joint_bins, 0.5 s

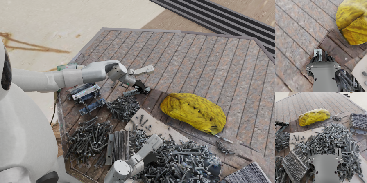R joints -7 21 -3 -125 28 61 -8, 460 -222 157, 79 16 -60, 18 -98 -2, 69. L joints -41 14 35 -55 -36 49 5, 646 169 22, 60 -15 -79, -23 -97 0, 24. Camera 207 -495 1084, 30 51 -80, 87 -50 0

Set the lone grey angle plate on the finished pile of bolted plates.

128 128 128 128 128 128 128 255 128 128 128 128 128 129 128 0
